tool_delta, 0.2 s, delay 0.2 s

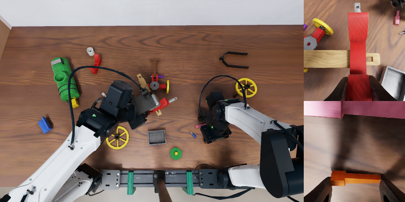R 249 776 102, 1 96 -27, 96 7 29, 46. L -17 622 187, 59 75 31, 46 1 -89, 20. Camera 794, 0 94 34, 100 0 0

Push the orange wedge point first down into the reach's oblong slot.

R492500467490513504485 L500500500500500500485
